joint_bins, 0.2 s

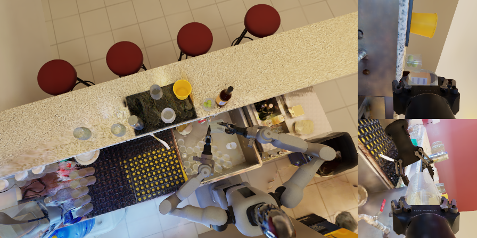R joints 41 38 -69 111 24 -4 -16, 543 36 685, 52 81 -27, 34 10 94, 75. L joints 30 -29 17 -131 -159 -38 0, 558 91 679, 92 -38 13, -8 16 98, 74. Camera 449 338 1949, 17 -5 -98, -29 -96 0

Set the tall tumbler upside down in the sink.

137 131 127 125 126 126 112 85 145 114 119 131 133 128 136 81
